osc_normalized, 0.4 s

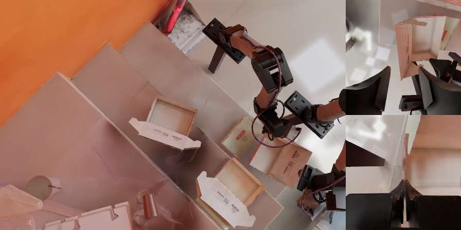R 124 201 21, -11 71 -70, 97 22 7, 1. L 215 370 190, 29 -9 -95, 19 -97 15, 52. Camera 522 -57 1543, -9 -8 -99, -69 73 0

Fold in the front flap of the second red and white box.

[-0.013, 0.044, -0.246, -0.005, 0.002, -0.058, 0.99, -0.078, 0.000, -0.282, 0.117, 0.010, -0.072, -0.19]
